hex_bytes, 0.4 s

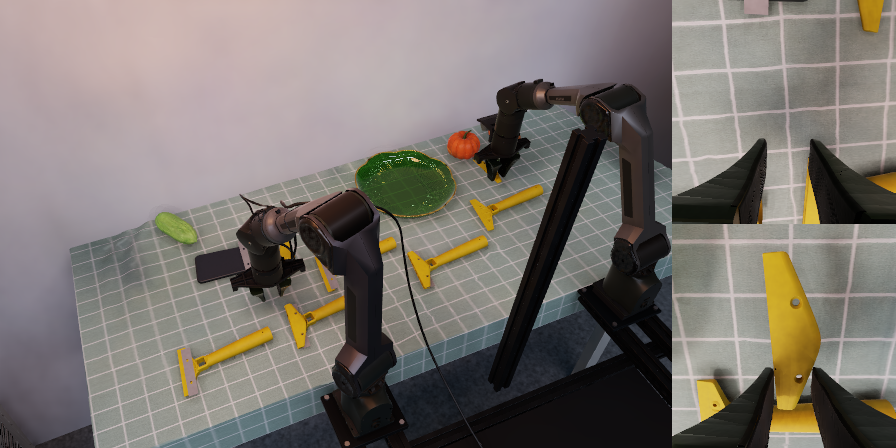R 390 960 1124, 1 100 1, 91 -1 41, 24. L -134 963 759, 0 99 17, 95 -5 31, 27. Camera 1016, 0 71 70, 100 0 0

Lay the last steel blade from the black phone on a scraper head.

800800800800800800CC399576F83381D85B80CBAA
